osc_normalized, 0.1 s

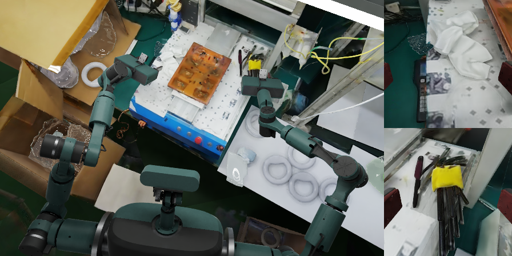R 691 -274 257, 81 2 -59, 2 -100 0, 78. L 681 178 265, 67 -33 -66, -43 -90 2, 86. Camera 132 -67 1275, 28 4 -96, 13 -99 0

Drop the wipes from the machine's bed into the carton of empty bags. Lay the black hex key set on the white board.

[0.000, 0.000, 0.000, 0.000, 0.000, 0.000, -0.82, 0.079, -0.079, 0.018, 0.004, 0.017, 0.009, -0.99]
